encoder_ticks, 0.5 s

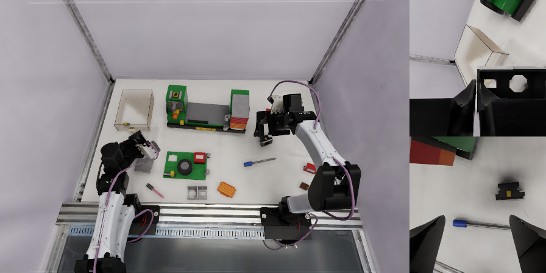R joints 4 82 64 -41 -17 -2, 321 -233 138, 47 33 -82, 25 -94 -24, 89. L joints 6 29 19 -8 24 66, 269 296 174, 91 -31 -28, -40 -42 -82, 3. Camera -173 12 956, 50 1 -87, 2 -100 -1
2097,2981,2771,1584,1853,2024,89,2119,2376,2262,1956,2326,2799,3

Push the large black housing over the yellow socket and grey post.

2097,2981,2771,1584,1853,2024,89,1987,2409,2163,2164,2390,2956,0
